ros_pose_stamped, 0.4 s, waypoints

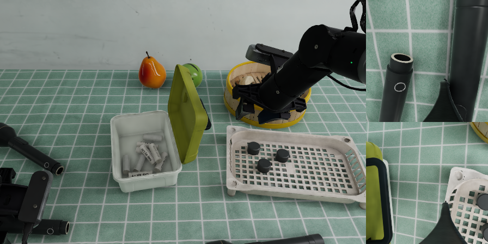R 486 -125 114, 35 30 -89, 7 -95 -29, 47. L 291 316 27, 14 5 -99, -99 2 -14, 45. Camera 12 30 522, 74 -3 -67, -2 -100 2
right_pose: {position: {x: 0.4858, y: -0.1248, z: 0.1137}, orientation: {x: -0.971, y: -0.010, z: -0.182, w: 0.152}}
right_gripper: {position: 0.0468}
left_pose: {position: {x: 0.2907, y: 0.3162, z: 0.0265}, orientation: {x: -0.700, y: 0.710, z: -0.032, w: 0.070}}
left_gripper: {position: 0.0454}

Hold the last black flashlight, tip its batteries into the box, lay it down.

right_pose: {position: {x: 0.4857, y: -0.1249, z: 0.1135}, orientation: {x: -0.971, y: -0.011, z: -0.182, w: 0.152}}
right_gripper: {position: 0.0481}
left_pose: {position: {x: 0.2847, y: 0.2407, z: 0.0699}, orientation: {x: -0.712, y: 0.699, z: -0.061, w: 0.026}}
left_gripper: {position: 0.0509}
